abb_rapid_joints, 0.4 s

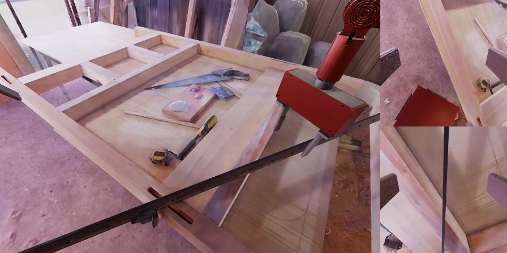R joints 25 68 -10 -75 111 95 117, 451 -279 168, 2 1 -100, -91 -42 -2, 94. L joints -29 44 -34 -102 85 -120 87, 412 416 302, 55 -2 -83, 49 -80 34, 94. Torso joints 600. Base. Camera 108 -2 532, 73 0 -68, 0 -100 0
T_ROB_R: MoveAbsJ [24.6,67.6,-9.6,-75.2,111.4,95.1,117.3], vmax, fine, tool0;
T_ROB_R: g_MoveTo 94.0;
T_ROB_L: MoveAbsJ [-29.3,43.6,-33.9,-102.5,85.3,-119.9,86.5], vmax, fine, tool0;
T_ROB_L: g_MoveTo 94.0;
Set_torso [600.0];
Set_base [0.0,0.0,0.0];

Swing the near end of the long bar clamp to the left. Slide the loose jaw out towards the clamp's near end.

T_ROB_R: MoveAbsJ [23.1,69.4,-10.7,-73.6,111.6,94.5,118.3], vmax, fine, tool0;
T_ROB_L: MoveAbsJ [-29.3,43.7,-33.9,-102.5,85.3,-120.0,86.4], vmax, fine, tool0;
